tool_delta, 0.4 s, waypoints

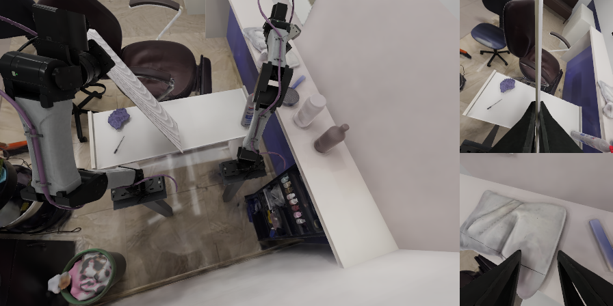R 312 628 800, 49 71 51, 62 13 -78, 48. L -302 430 427, -22 60 77, 78 -37 51, 4. Camera 888, 11 91 39, 99 -12 0

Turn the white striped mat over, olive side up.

R532548544477507533501 L535535471483520536496
